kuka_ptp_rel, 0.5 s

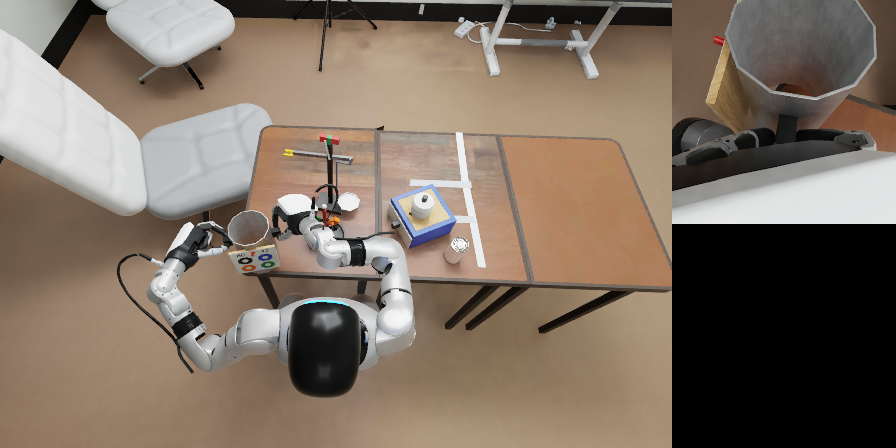R joints -63 -9 62 -18 7 80 13, 301 155 160, -23 57 -79, 93 37 0, 16, tips -19 121 167, -20 148 171, -20 111 95, -39 113 88, -57 125 83. L joints 24 43 45 -2 -3 4 -59, 269 292 158, 26 -85 -46, 96 29 -1, 16, tips 5 120 167, 5 149 170, 13 112 98, 34 115 95, 53 125 92. Camera -173 -20 1067, 49 1 -87, 4 -100 0

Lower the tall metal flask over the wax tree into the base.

R: PTP_REL {A1 -0.16, A2 -0.07, A3 0.17, A4 0.27, A5 0.27, A6 -0.52, A7 -0.08}
R: GRIP(0.0)
L: PTP_REL {A1 0.15, A2 0.04, A3 -0.09, A4 0.22, A5 -0.19, A6 -0.30, A7 0.19}
L: GRIP(0.0)
